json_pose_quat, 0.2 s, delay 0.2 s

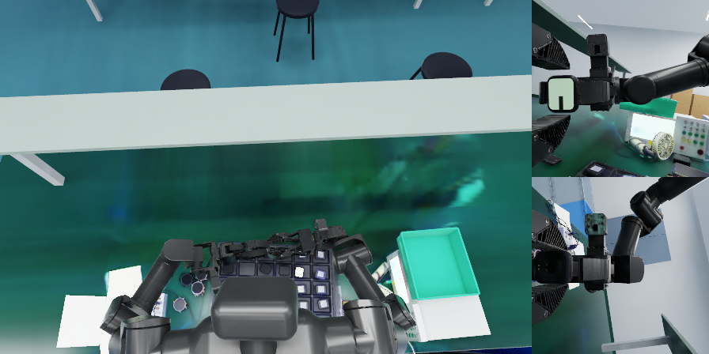R 303 -46 209, -9 100 0, 98 8 -18, 37. L 304 -28 209, 9 -100 0, -17 -1 -99, 51. Camera 30 -19 1410, 42 -2 -91, -7 -100 -1
{"right": {"position": [0.303, -0.046, 0.209], "rotation": [0.560, -0.523, -0.478, -0.429], "gripper": 0.037}, "left": {"position": [0.304, -0.028, 0.209], "rotation": [0.029, 0.093, -0.702, 0.705], "gripper": 0.051}}

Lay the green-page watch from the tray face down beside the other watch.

{"right": {"position": [0.332, -0.123, 0.171], "rotation": [0.454, -0.660, -0.486, -0.349], "gripper": 0.024}, "left": {"position": [0.302, -0.015, 0.209], "rotation": [0.030, 0.093, -0.703, 0.705], "gripper": 0.053}}
